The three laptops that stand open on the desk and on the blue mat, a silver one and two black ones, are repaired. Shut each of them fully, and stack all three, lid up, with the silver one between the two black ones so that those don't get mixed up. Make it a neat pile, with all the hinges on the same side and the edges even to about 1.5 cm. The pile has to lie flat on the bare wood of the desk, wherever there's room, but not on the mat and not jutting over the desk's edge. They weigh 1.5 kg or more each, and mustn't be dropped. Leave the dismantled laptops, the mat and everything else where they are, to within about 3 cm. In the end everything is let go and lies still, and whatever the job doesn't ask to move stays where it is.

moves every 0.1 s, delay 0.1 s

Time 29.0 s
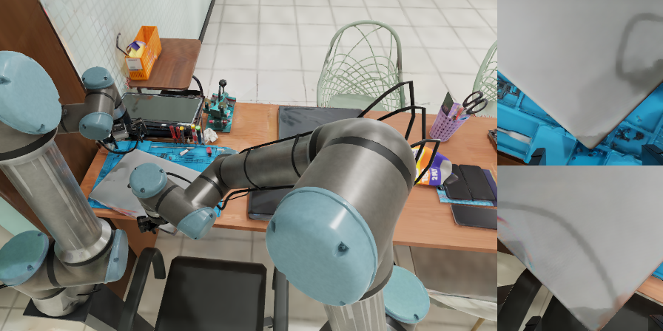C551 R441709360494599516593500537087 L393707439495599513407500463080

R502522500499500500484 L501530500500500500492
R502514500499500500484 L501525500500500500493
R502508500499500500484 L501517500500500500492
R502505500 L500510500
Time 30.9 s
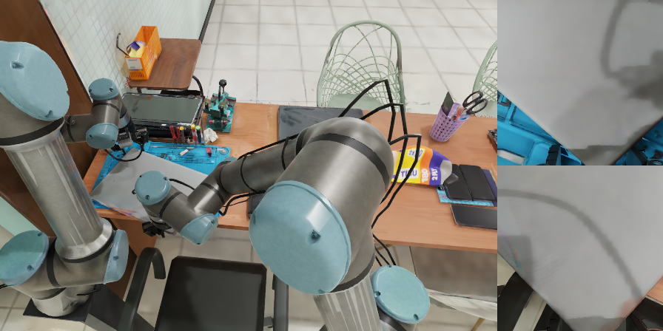C551 R441715361494599515593500537056 L393714439495599513407500463055

R498500502500500500480 L503499497499500500484
R498500502500500500481 L503499497499500500484
R498499502500500500481 L502498497499500499488
R498499502 L502499497499500499488
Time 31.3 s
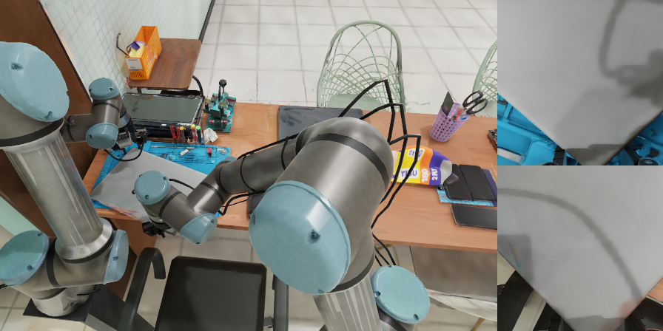C551 R441715361494599515593500537054 L393714439494599513407500463048

R498497502 L502497497499501499488
R498495502 L502496497
R498489503 L502491498
R498483503 L502486498
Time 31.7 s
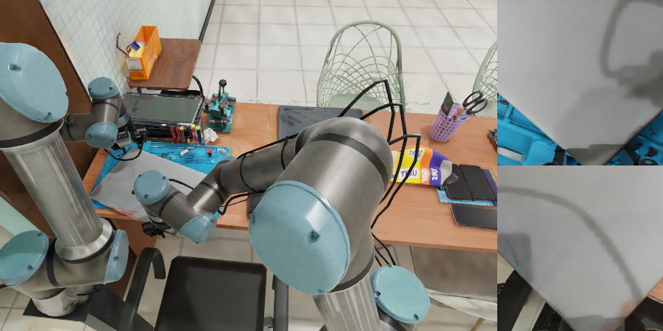C551 R442715360495599514593500537054 L393713439495599513407500463048

R497475504 L501479499
R496469504 L501473499
R496470505 L501474499
R496472505 L501476499
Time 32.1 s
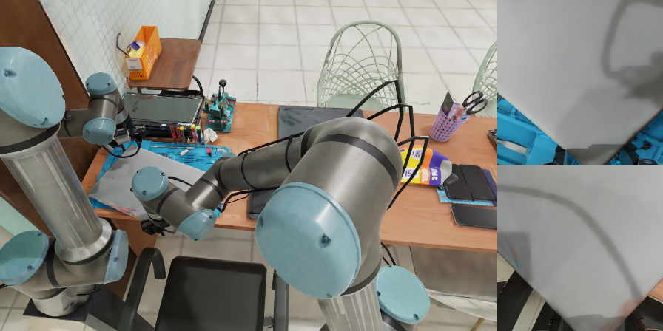C551 R442711360495599514593499537054 L393709439495599513407500463047

R497478504 L502483498
R497484504 L502489498
R497489504 L502494498
R497492504 L502497498
